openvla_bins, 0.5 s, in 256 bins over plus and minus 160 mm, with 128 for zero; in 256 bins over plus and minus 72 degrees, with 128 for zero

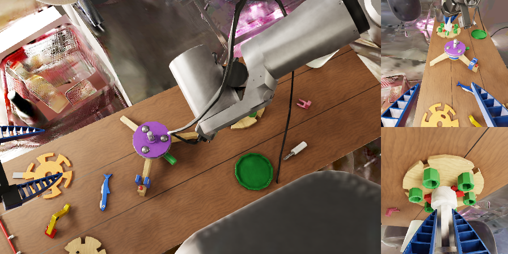R 108 -85 753, 27 -9 96, -84 -51 19, 24. L -268 52 605, 76 -20 62, 48 81 -32, 91. Camera 878, 0 -36 -93

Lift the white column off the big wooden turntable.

128 128 129 128 123 114 0 128 128 128 128 128 128 229
